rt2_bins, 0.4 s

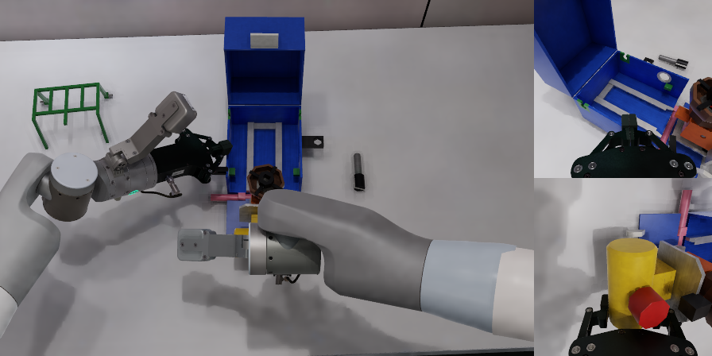R 492 -79 60, 39 -3 -92, 92 -9 39, 44. L 643 -4 95, 41 -81 -42, -89 -46 0, 0. Camera 114 -25 1039, 45 -4 -89, -9 -100 0

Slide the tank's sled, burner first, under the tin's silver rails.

0 135 125 125 128 128 128 255 128 128 121 128 128 128 255
